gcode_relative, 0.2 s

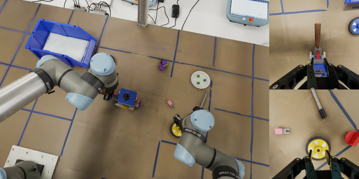R 389 -334 59, 0 0 -100, -63 -77 0, 42. L 480 34 161, 1 0 -100, 100 -6 1, 31. Camera 256 -122 972, 30 7 -95, 22 -98 0

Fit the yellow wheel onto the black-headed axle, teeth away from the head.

T1 G91 G1 X0.0 Y-0.1 Z-6.8 A0.0 B0.0 C0.0 S42.0
T2 G91 G1 X0.0 Y0.0 Z0.0 A0.0 B0.0 C0.0 S31.4
